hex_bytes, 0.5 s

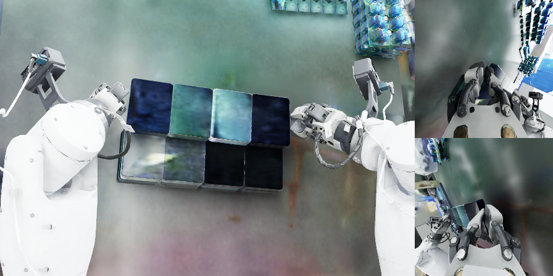R 333 766 298, -44 72 53, 68 66 -33, 0. L 11 769 309, 29 72 63, 57 -66 49, 0. Camera 860, 20 93 29, 98 -21 0

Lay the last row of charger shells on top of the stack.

58F9266DD80D7F67E2FFF61962F6548078147ECFFF
